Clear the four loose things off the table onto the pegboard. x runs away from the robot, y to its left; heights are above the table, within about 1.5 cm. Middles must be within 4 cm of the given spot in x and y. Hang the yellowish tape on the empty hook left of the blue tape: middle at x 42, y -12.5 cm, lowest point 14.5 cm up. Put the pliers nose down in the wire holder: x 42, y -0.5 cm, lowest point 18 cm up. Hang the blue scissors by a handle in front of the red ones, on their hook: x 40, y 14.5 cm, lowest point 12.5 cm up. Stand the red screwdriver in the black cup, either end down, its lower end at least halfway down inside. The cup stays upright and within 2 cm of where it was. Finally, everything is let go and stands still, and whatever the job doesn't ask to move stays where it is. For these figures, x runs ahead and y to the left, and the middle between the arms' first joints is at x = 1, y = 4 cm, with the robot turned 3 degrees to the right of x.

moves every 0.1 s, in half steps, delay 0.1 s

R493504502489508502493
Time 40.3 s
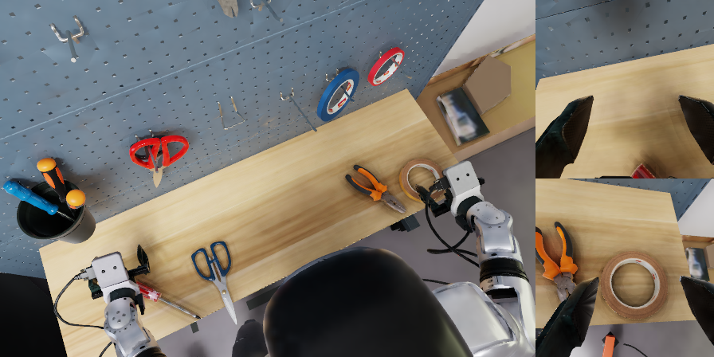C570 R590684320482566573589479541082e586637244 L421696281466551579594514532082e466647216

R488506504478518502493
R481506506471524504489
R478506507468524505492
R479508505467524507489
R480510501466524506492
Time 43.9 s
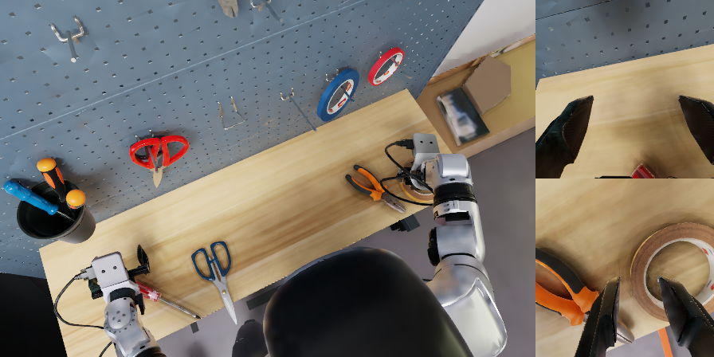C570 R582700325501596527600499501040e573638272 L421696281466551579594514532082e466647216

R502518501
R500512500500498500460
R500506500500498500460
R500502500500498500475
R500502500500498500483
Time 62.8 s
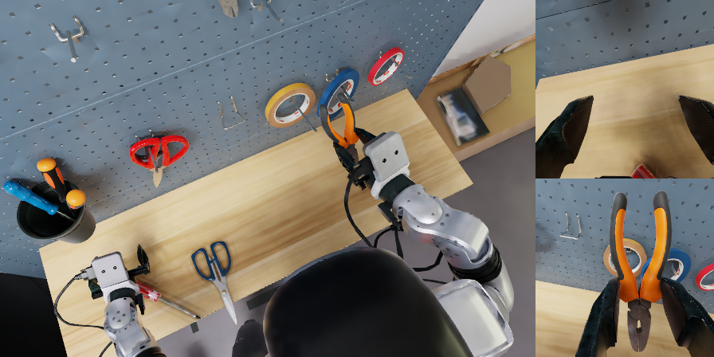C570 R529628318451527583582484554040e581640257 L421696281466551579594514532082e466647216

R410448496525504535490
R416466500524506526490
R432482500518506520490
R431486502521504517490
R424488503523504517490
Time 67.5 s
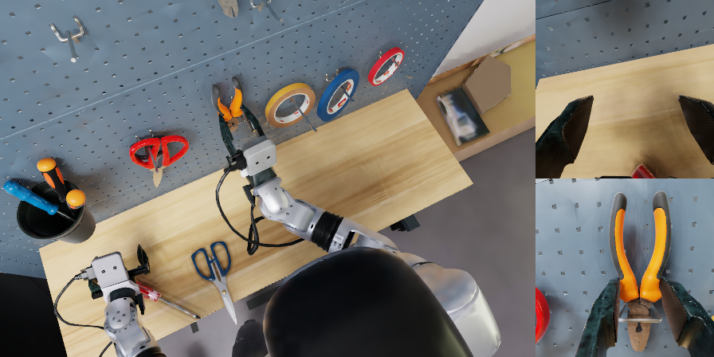C570 R485633332457473586590498544040e542645270 L421696281466551579594514532082e466647216

R501518498
R499512497
R499508497
R499506497
R499504497
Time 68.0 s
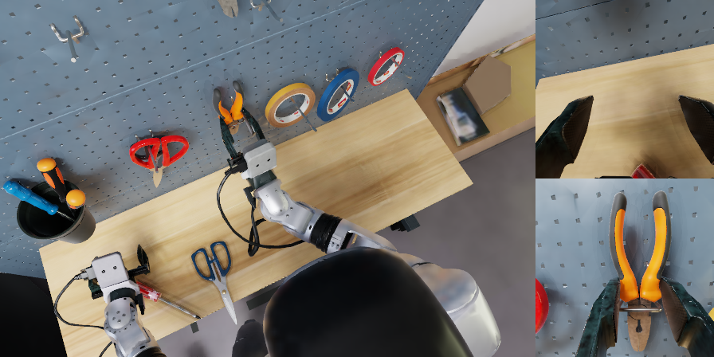C570 R485636332457473586590498544039e542645270 L421696281466551579594514532082e466647216

R499504497
R499504497
R501504498
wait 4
R499500502500500500521
R499502502500500500521
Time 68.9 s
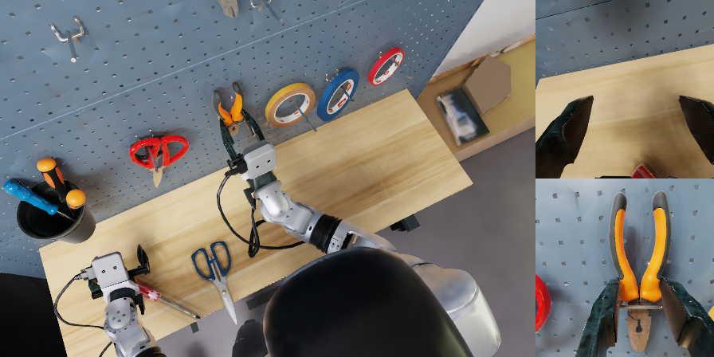C570 R485636332457473586590498544040e542645270 L421696281466551579594514532082e466647216

R501502503500500500518
R501506503
hold
hold
hold
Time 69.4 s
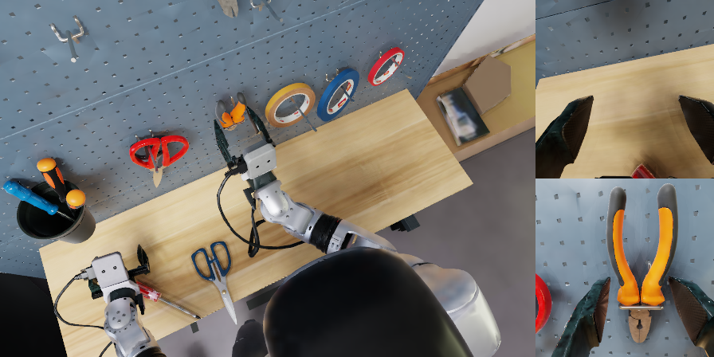C570 R485636332457473586589498545060e543645269 L421696281466551579594514532082e466647216

R514502473495500496500
R527504446489500494500
R532502427488498493500
R515492444493498495500
R529496453492498493500
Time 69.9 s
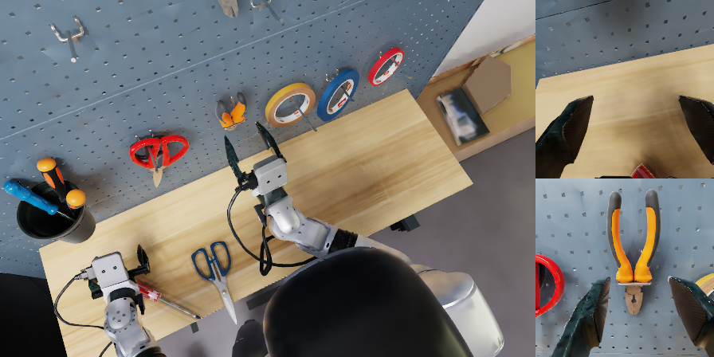C570 R490638324456480588590499544060e551648264 L421696281466551579594514532082e466647216

R545506455488500491500
R555510452486500491500
R558510466485500494500
R569514481485500494500
R579518489483500494500
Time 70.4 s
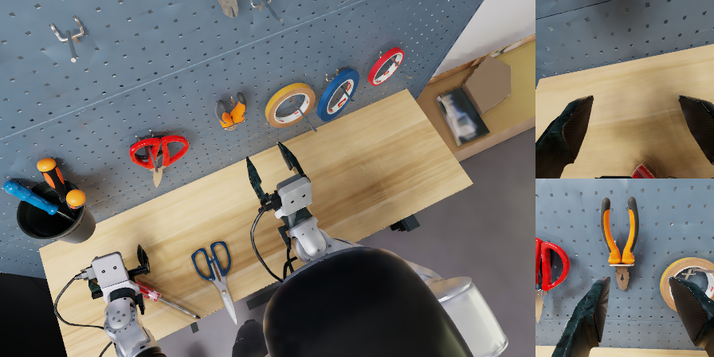C570 R500640316456490589590497544060e563649257 L421696281466551579594514532082e466647216

R553508495491500496500
R553508496491500496500
R563514496487500495500
R579518496486502492500
R557508496490502498500e541476471
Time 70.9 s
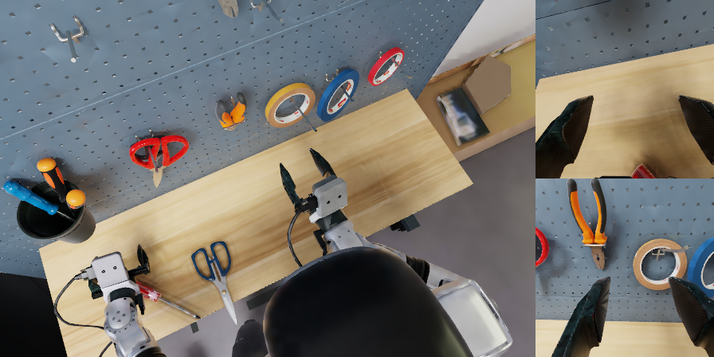C570 R515644315455502589589496545060e575645252 L421696281466551579594514532082e466647216

R549506500492502499500e531478473
R547506501493502497500
R546508498493502495500
R537506497494502498500
R532506499494500498500
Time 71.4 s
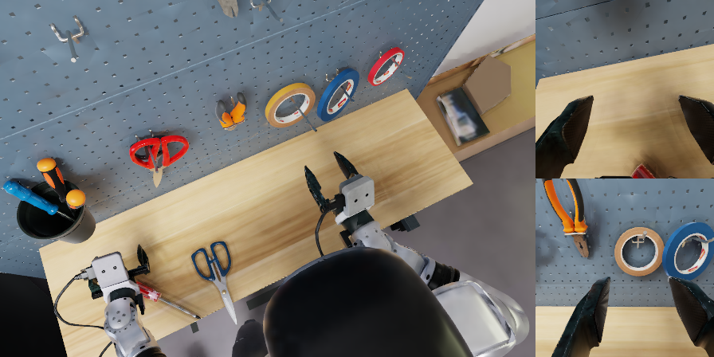C570 R524646314456508590590497544060e583640248 L421696281466551579594514532082e466647216

R528506500
R526506499497502497500
R524506498497502497500
R524508498495502496500
R524506498495502496500
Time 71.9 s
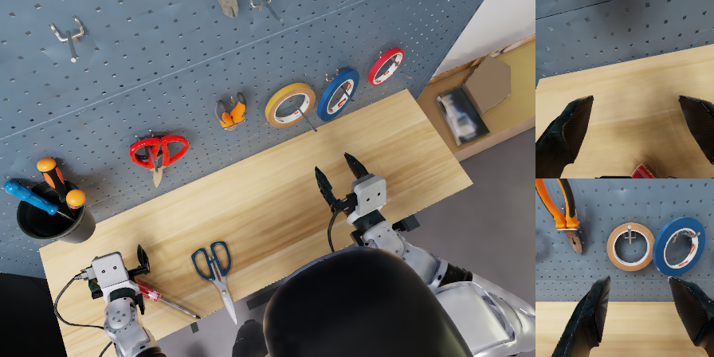C570 R529647314456511589590498544060e586637247 L421696281466551579594514532082e466647216

R518504498
R511502498
R508502497
R508504497
R510504497
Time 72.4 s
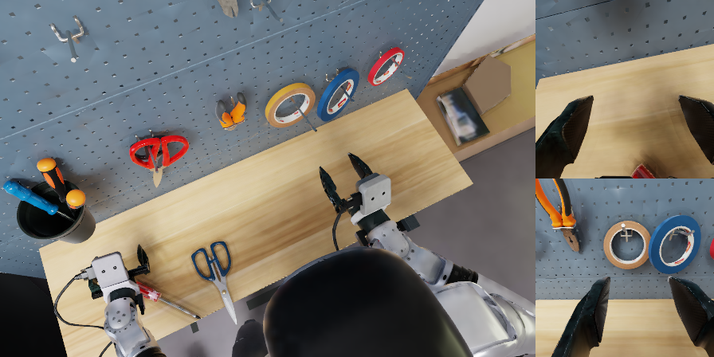C570 R531647314457512589590498544060e587636246 L421696281466551579594514532082e466647216

R510504497
R505502498
hold
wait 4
L511500489495488492495
L519500477492476482495
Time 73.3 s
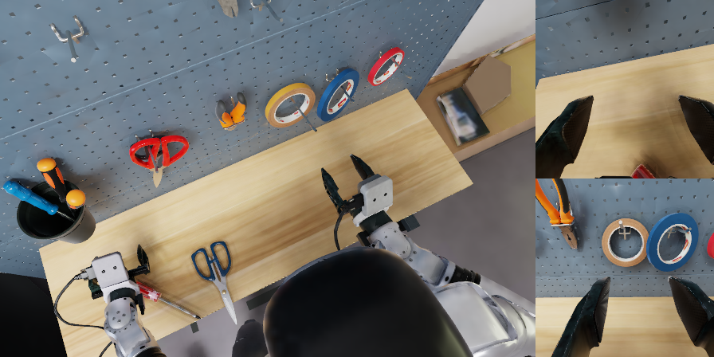C570 R532647314457513589590497544060e588635246 L421696281465551579594514532081e467648216

L525496473490468475493
L523490474490466475495
L526492471490468475492
L527494469488468474494
L527496469488468476492
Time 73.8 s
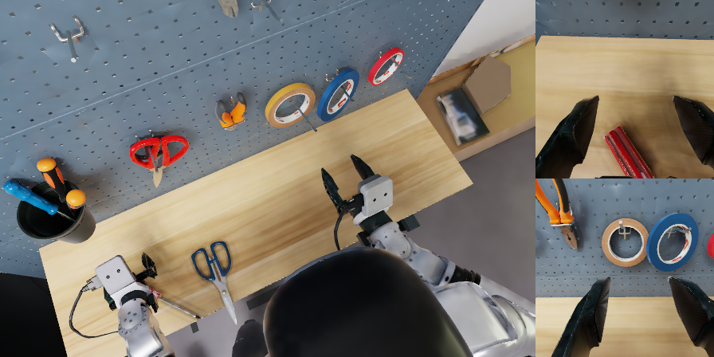C570 R532647314457513589590497544060e588635246 L427696275459564565585501552070e473649211

L527496468488466476494
L529498464488466476492
L527498463487466473495
L529498464487468473492
L530498466488468474494
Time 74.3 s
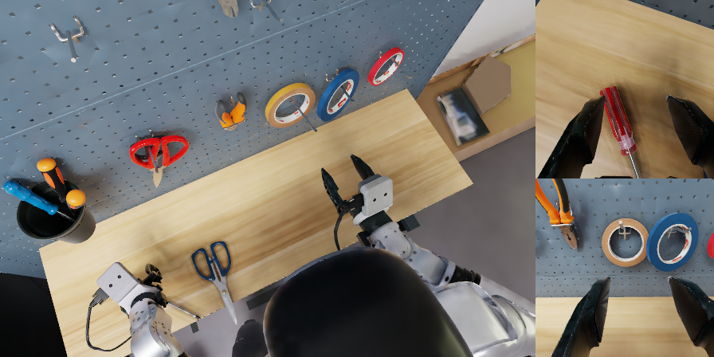C570 R532647314457513589590497544060e588635246 L433696268457577548568492573057e480651212

L527498468488472476492
L523498472489476479495
L520498476491480484500
L516500485493488489500
L513500488495490492494
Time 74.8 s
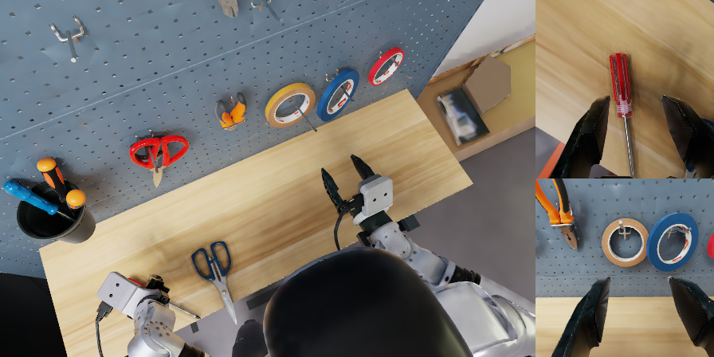C570 R532647314457513589590497544060e588635246 L438696261462586534551489586049e485653218

L514500490495490492494
Re500500500 L513500494498494493500e506500502
Re500500500 L507500498e497500492
L511500500500498496500
Re500500500 L512502502e502500501
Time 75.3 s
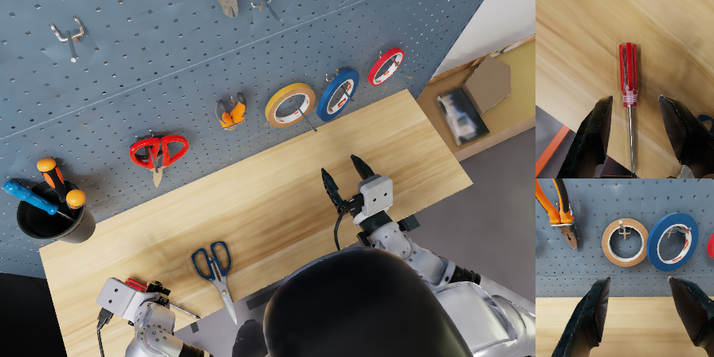C570 R532647314457513589590497544060e588635246 L439696259463588529544490589044e486653220

Re500500500 L512502502e499500497
L511498500500498496500
Re500500500 L509500499498498495500e499500502
Re500500500 L510500502e498500499
L511500500500496494500
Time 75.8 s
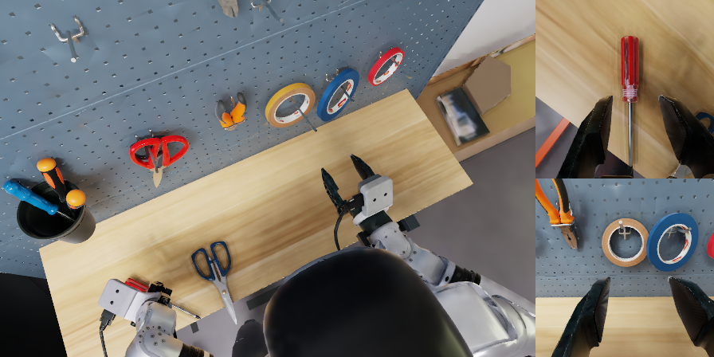C570 R532647314457513589590497544060e588635246 L440696258465590526541490591044e486653220

L513502501500498494500
L508502501
L505500504
L505500504
L507500505
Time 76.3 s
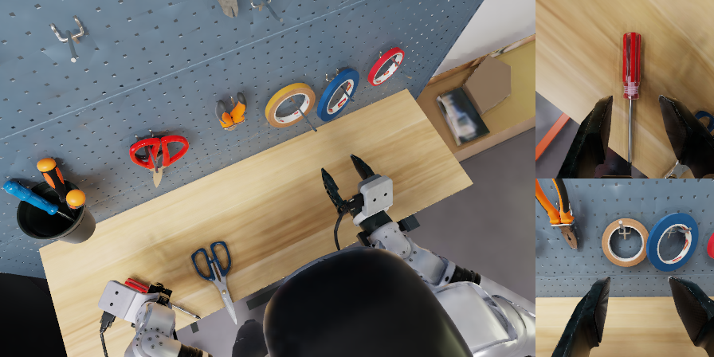C570 R532647314457513589590497544060e588635246 L441696257466591525539489591044e486653220

L507500505
L505500504
L503500503
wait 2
L489522507494500504500
L479538511487500506500
L475548510485500507500
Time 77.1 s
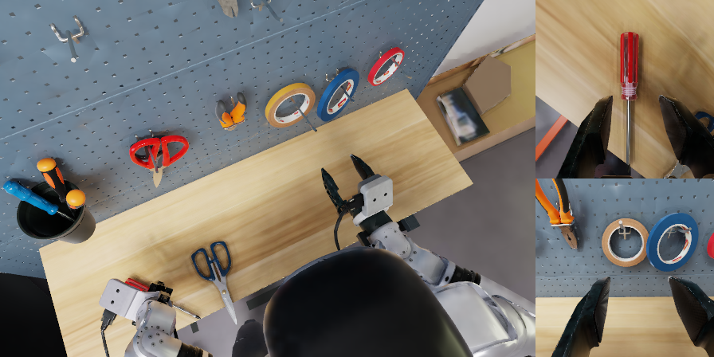C570 R532647314457513589590497544060e588635246 L440698258466591524540491591044e486653220

L480538507487500506500
L480528507492500503500
L478520507
L479518505
L483516504
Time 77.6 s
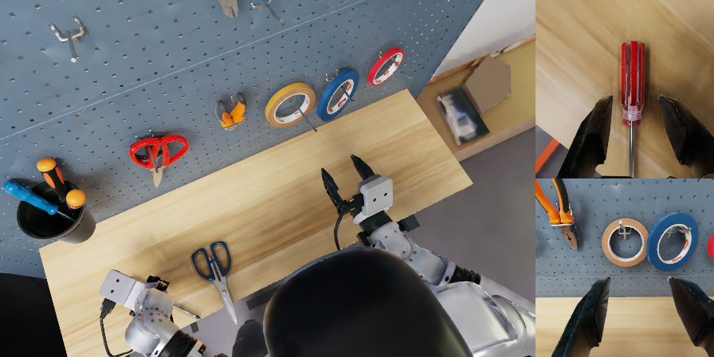C570 R532647314457513589590497544060e588635246 L436705260464591519540497592044e481652222

L485512505497500503500
L485510505
L483510504
L484510503
L489506500497500501460
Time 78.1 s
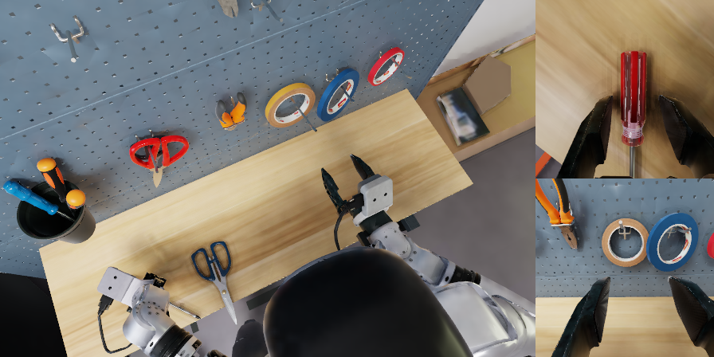C570 R532647314457513589590497544060e588635246 L433708261463591518540498592044e479652223

L492502499499500502460
L494498500499500502472
L494498500499500502479
L494498498499500502479
L494498498499500502479
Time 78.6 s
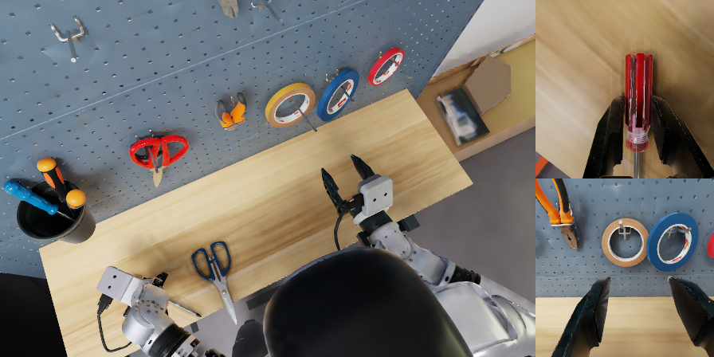C570 R532647314457513589590497544060e588635246 L433708261464591518540498592022e478652224

L494498498
hold
hold
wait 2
L499458502503500503490
L499418502506502507490
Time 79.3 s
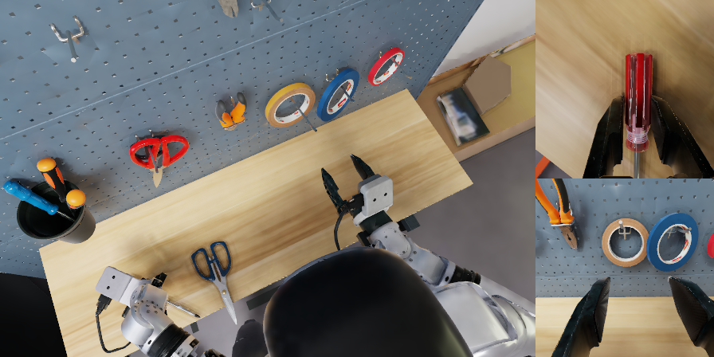C570 R532647314457513589590497544060e588635246 L432707261463591517541499591022e478652223

L499396504515506516490
L499398502521508523490
L497404503526510527490
L493404508529512530490
L490404509531512531490
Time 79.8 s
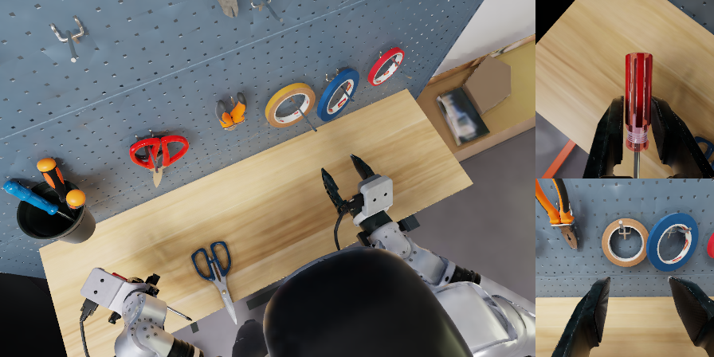C570 R532647314457513589590497544060e588635246 L431687262451582530546495589022e481652220

L489404511531512531490
L486404514531512531490e489494455
L484404509531512531490e484492453
L487404512532512529490
L491404514534512530490
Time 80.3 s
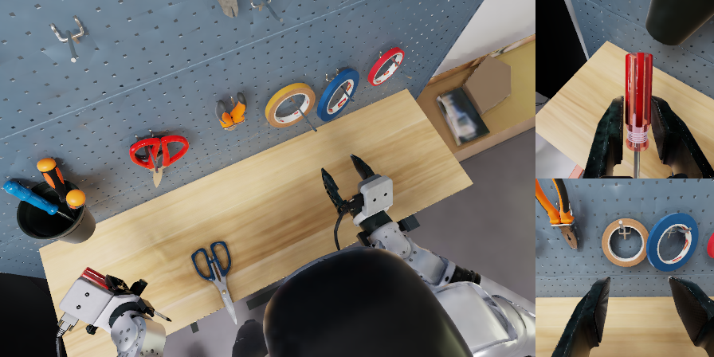C570 R532647314457513589590497544060e588635246 L427666264438560550556489582022e480651211

L485404507531510531490
L483406504531510531490
L483404504531510531490
L482406502531510531490e481484465
L480404501531508531490e477482470
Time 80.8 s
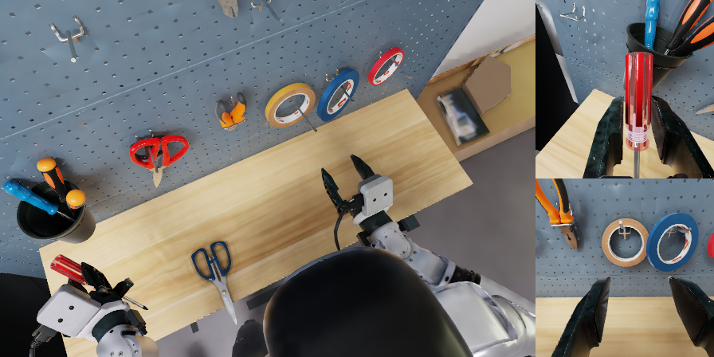C570 R532647314457513589590497544060e588635246 L424644268433531568567485573022e477649206

L481406506531508531490
L477408509532508529490
L474410507529508530490
L469412509529506530490
L466416511529506530490
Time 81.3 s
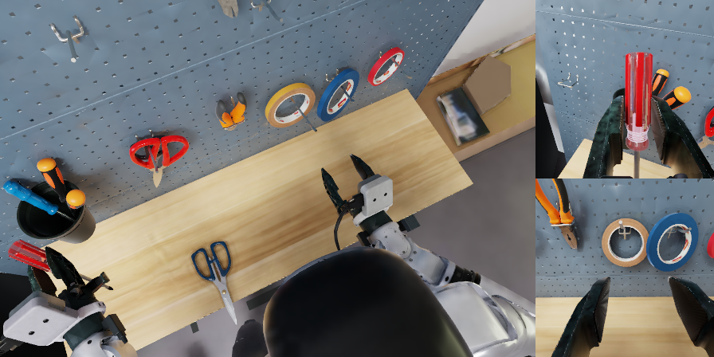C570 R532647314457513589590497544060e588635246 L421622272437499578577486562022e471647204

L464418516529506530490e464490521
L462422520527506530490e460488526
L463428529525506529490
L462434533524506526490
L465458531516502519490
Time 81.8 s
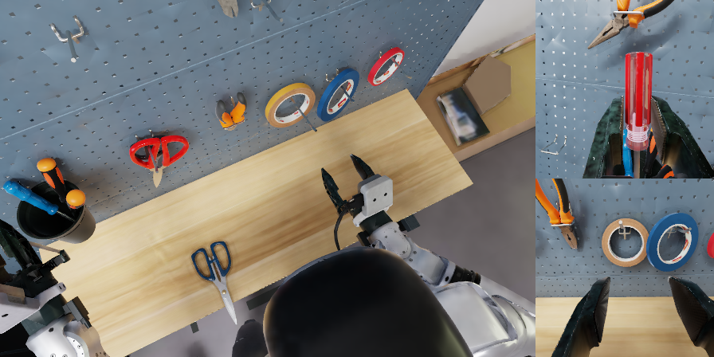C570 R532647314457513589590497544060e588635246 L415603279447468579584491553022e463645211

L470484527507500509490
L476498523
L483496517501498503490
L484496513
L488496510503498503490
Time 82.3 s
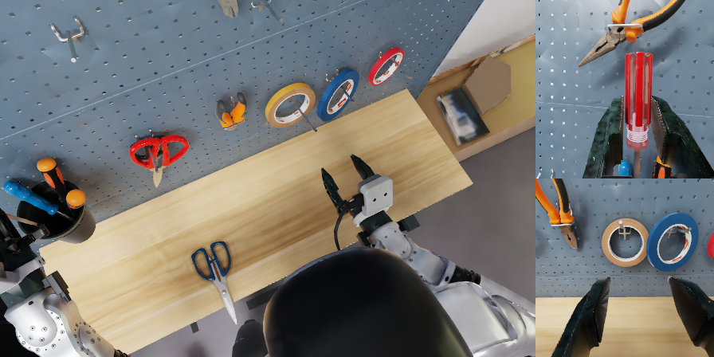C570 R532647314457513589590497544060e588635246 L410599286451461578586494551022e459643219

L488494510
L488492508
L488492508
L490494503
L492496499
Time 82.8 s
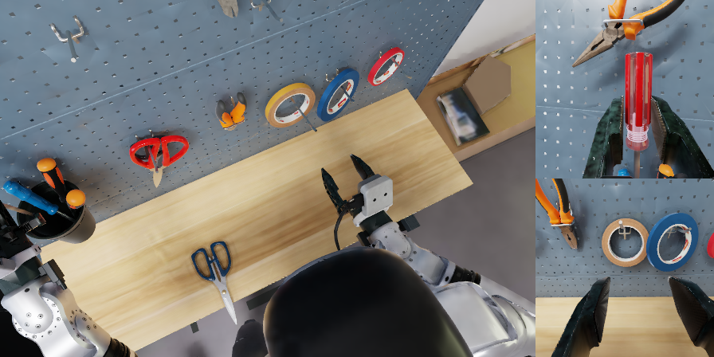C570 R532647314457513589590497544060e588635246 L408599289451460578586494551022e458642222

L495494496
L496492494
L496492494
L496492494
L496494494
L496496494
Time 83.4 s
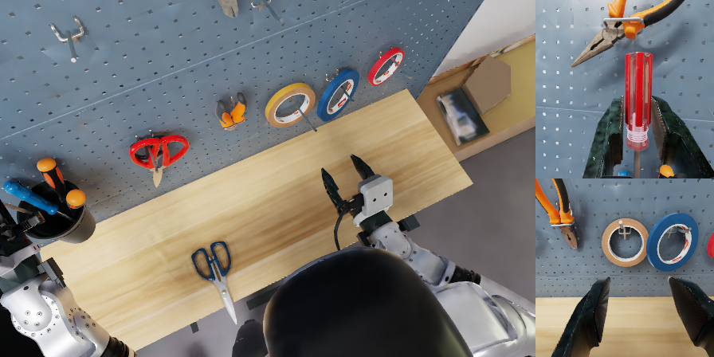C570 R532647314457513589590497544060e588635246 L408598289451460577586494551022e457642222

L497498497
hold
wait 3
L499530504500502500490
L496558509497506501490
L498560510496506500490
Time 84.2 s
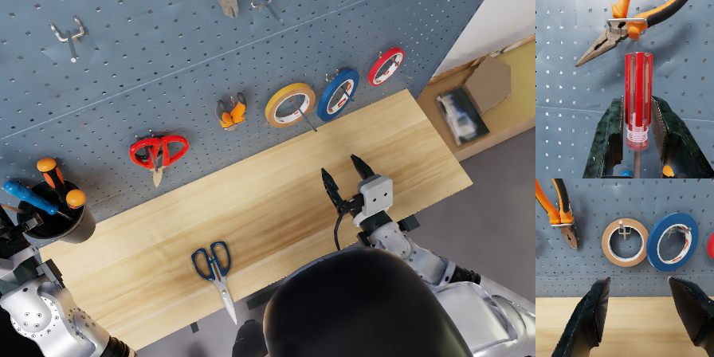C570 R532647314457513589590497544060e588635246 L407600289451459577586494551022e458643222

L501566509
L505572504
L505566504
L505556504
L507550505
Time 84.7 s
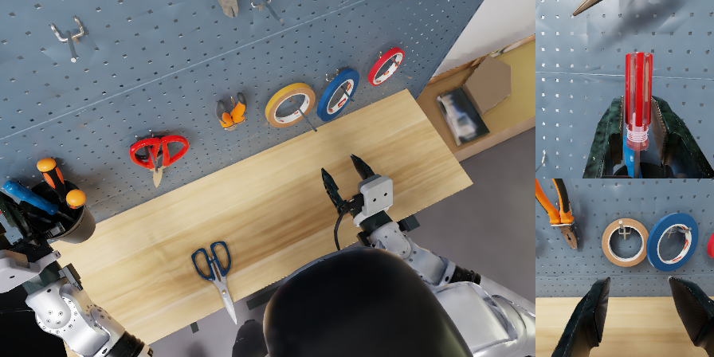C570 R532647314457513589590497544060e588635246 L407614290453460578587495550022e463646222

L505550504
L506532502
L506528502
L507524505
L507526505
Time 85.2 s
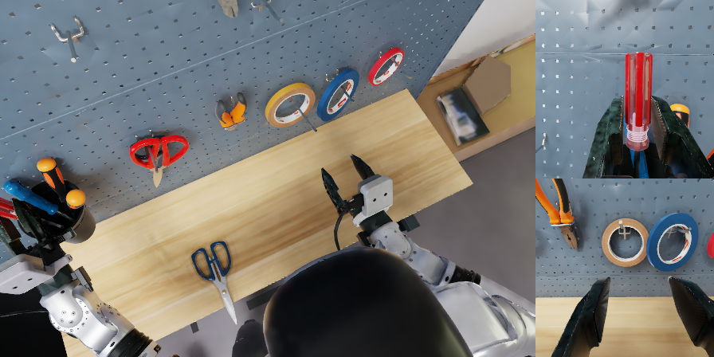C570 R532647314457513589590497544060e588635246 L407622289453460578587495550022e465647223

L507522505
L507520505
L507520505
L507518505
L507516505
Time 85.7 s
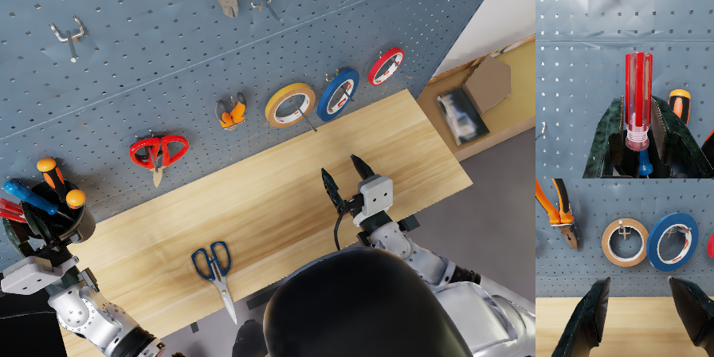C570 R532647314457513589590497544060e588635246 L407627289453460578587495550022e466648223

L507510505
L507504505
L505502504
L505502504
L505502504
L505500504
L505500504
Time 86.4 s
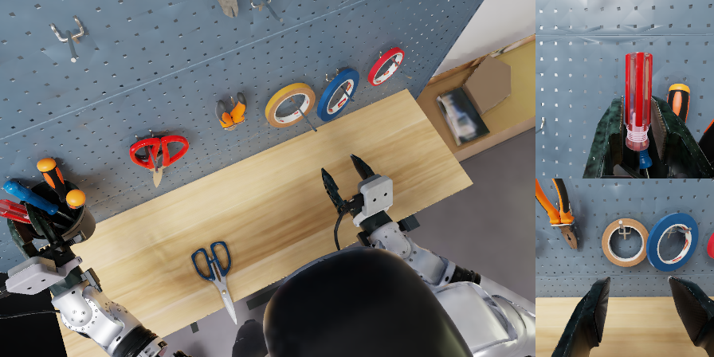C570 R532647314457513589590497544060e588635246 L407628290453460579587495550022e466648224

hold
hold
hold
hold
L500502500500500500522
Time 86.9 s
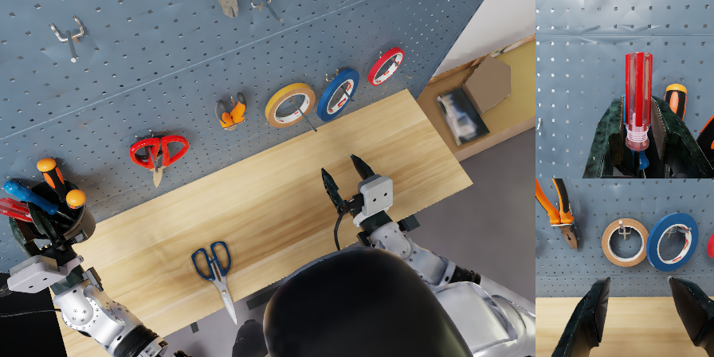C570 R532647314457513589590497544060e588635246 L408628290454460579587495549022e466648224

L498500499500500500522
L498500499500500500517
hold
hold
hold
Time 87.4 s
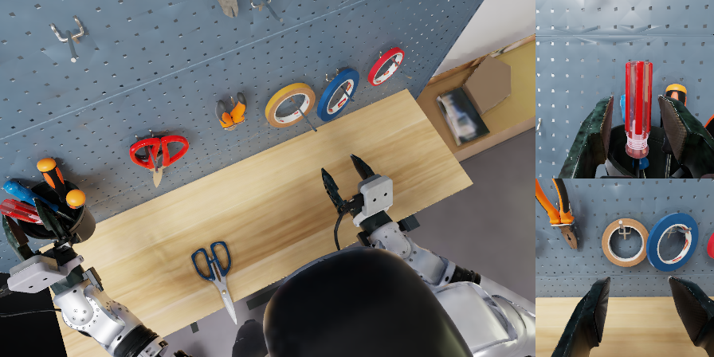C570 R532647314457513589590497544060e588635246 L408628290454460579587495549042e467648223

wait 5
L516502474488500493500
L530504449475500486500
L533494453479502488500
L544496463478504485500
L550510459470502482500
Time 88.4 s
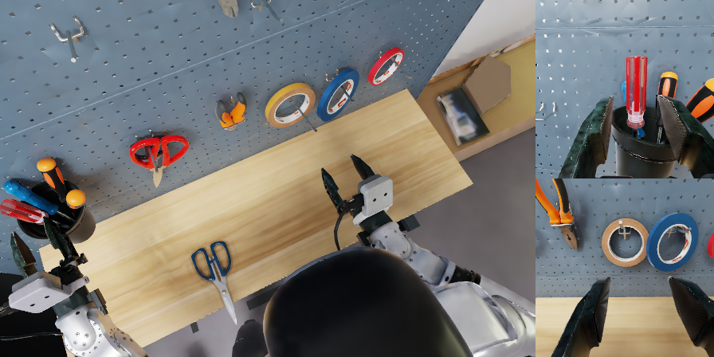C570 R532647314457513589590497544060e588635246 L412631283452474584587497549042e470648212

L540510468477502487500
L544514480477502487500
L551530479473500486500
L546528481475502486500
L549534489475502486500
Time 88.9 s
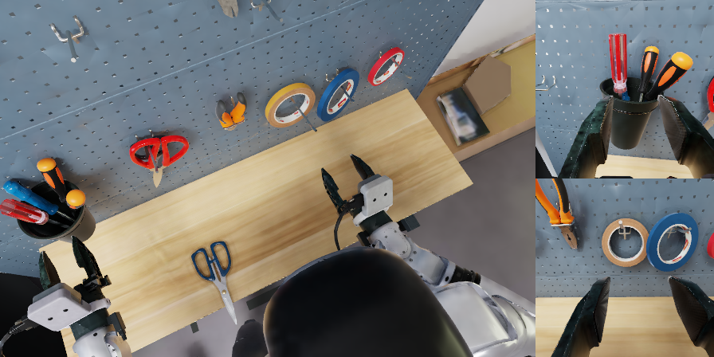C570 R532647314457513589590497544060e588635246 L423636277452497587588498548042e474646200

L555544491472502485500
L550542491475500486500
L550546493473500486500
L552554492470500482500
L546550492472502485500
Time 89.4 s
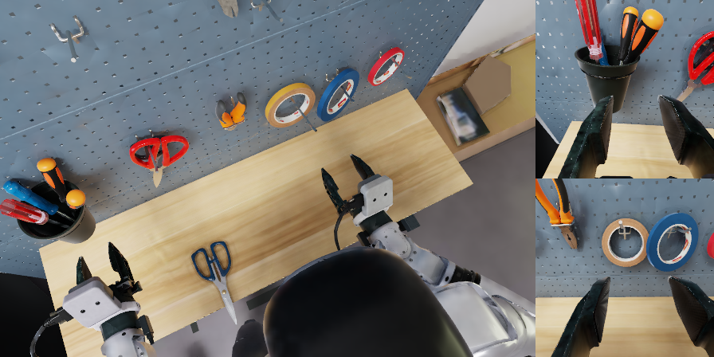C570 R532647314457513589590497544060e588635246 L434645275454519587588499547042e477644195

L547554494472502485500
L549564495468500483500
L543556495472500485500e493496497
L544558496472500483500e490500505
L548566497468502482500
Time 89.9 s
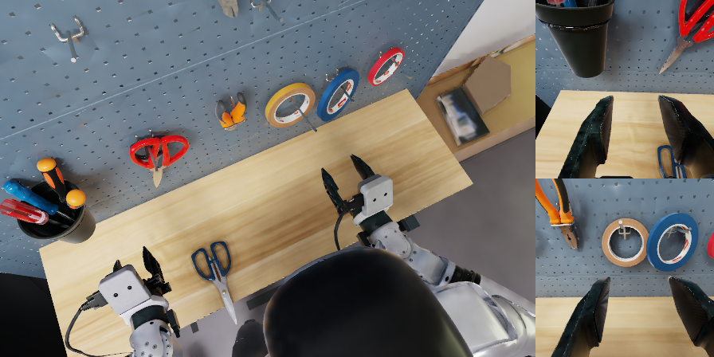C570 R532647314457513589590497544060e588635246 L443657275458541581589500546042e477644196

L542560497472500483500
L543564495470502484500
L547572494466502483500
L543562495470502484500
L545566494468502483500
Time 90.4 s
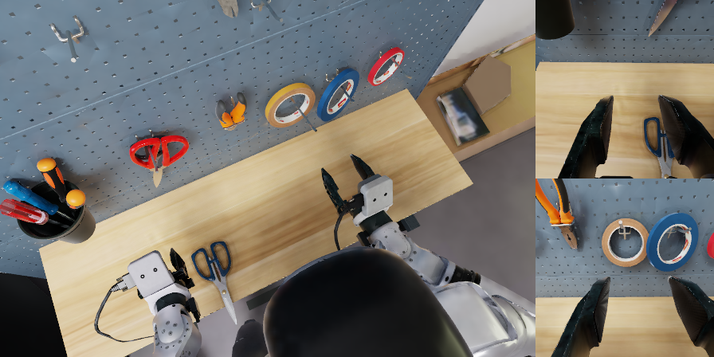C570 R532647314457513589590497544060e588635246 L452669276465560571590500545042e476647201

L548572492466502483500
L543564493470502484500
L546562492470502484496
L545560494470502484500e506508528
L545560494470502484500e503506527
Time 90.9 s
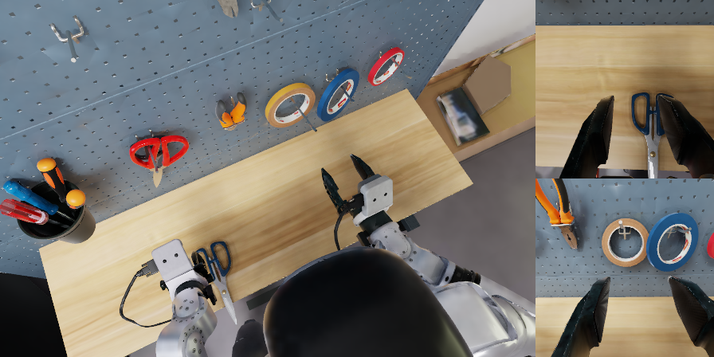C570 R532647314457513589590497544060e588635246 L461682275472577557590500544040e479651209

L534542494480502486500
L530534494485502490500
L529530496486502491500
L529530496486502491500
L525528497486502491500
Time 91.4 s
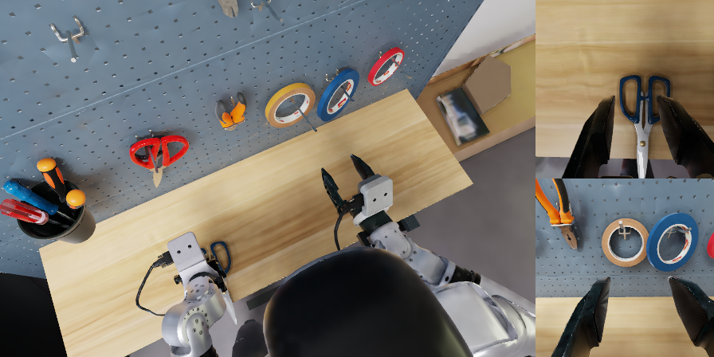C570 R532647314457513589590497544060e588635246 L466690275478586546590500543039e480652213

L521524495488502493500
L520520497489500494500e493500506
L520518497491500495500e490498503
L526518499493502491500
L524518498493502491500
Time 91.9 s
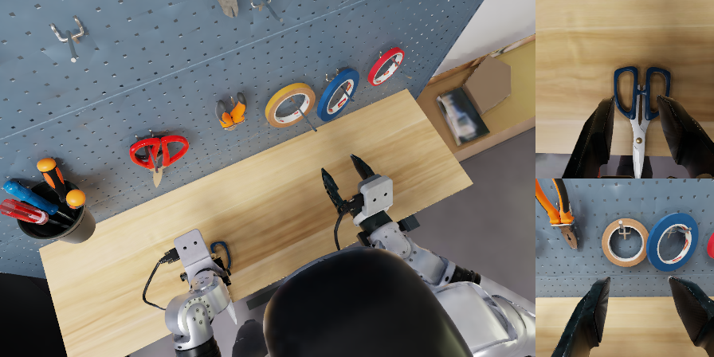C570 R532647314457513589590497544060e588635246 L469694274480590540590501543039e479652216

L518512498496500494500
L513506499
L513504501
L511504498
L511504498
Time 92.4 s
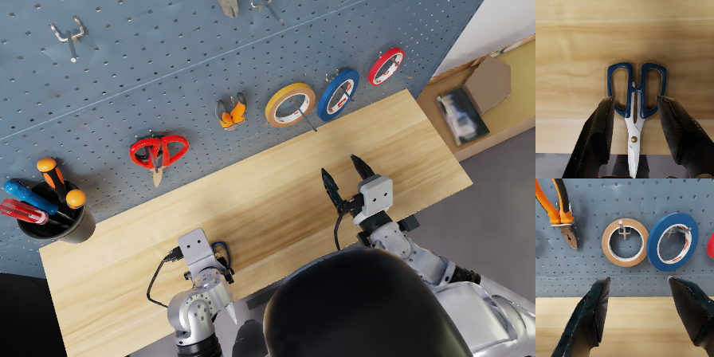C570 R532647314457513589590497544060e588635246 L470695274482591538590500543039e479652216

L510502497
L507502498
L505502498
L504502500
hold
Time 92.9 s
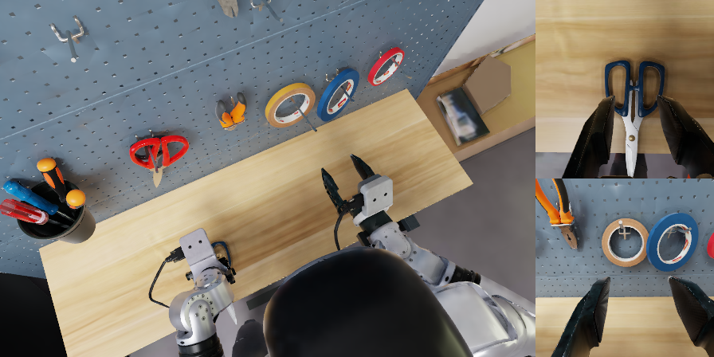C570 R532647314457513589590497544060e588635246 L471696274483591538590499543039e479652216

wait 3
L501520498500502500500
L503536497500504500500
L500544496
L501534496499504502500
L498528499
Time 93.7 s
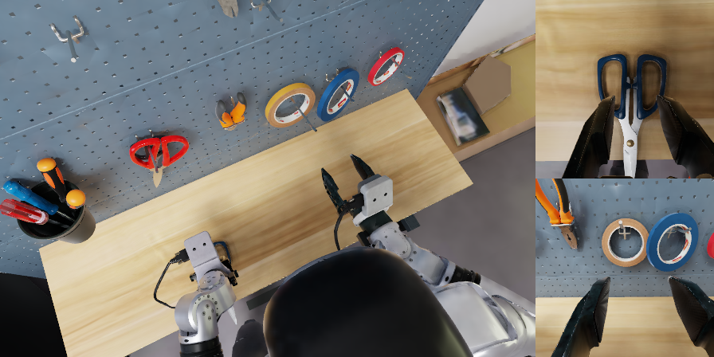C570 R532647314457513589590497544060e588635246 L472701273485591538591498541039e478651215

L496524500
L496522500
L494518504
L492516503
L492516503
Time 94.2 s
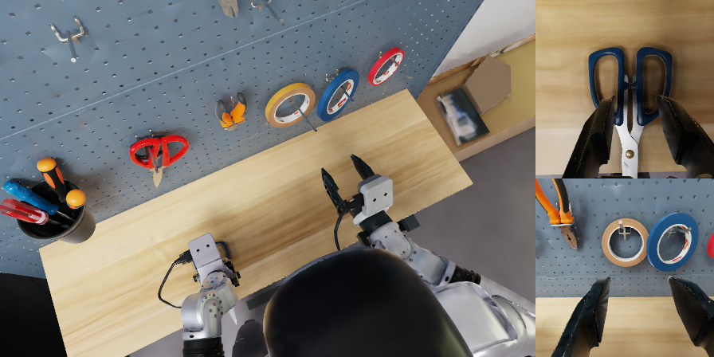C570 R532647314457513589590497544060e588635246 L473706273485591538592498540039e477651215

L493514502
L495508502499500502461
L496504500499500502462
L496502500500500500476
L496502499500500500476
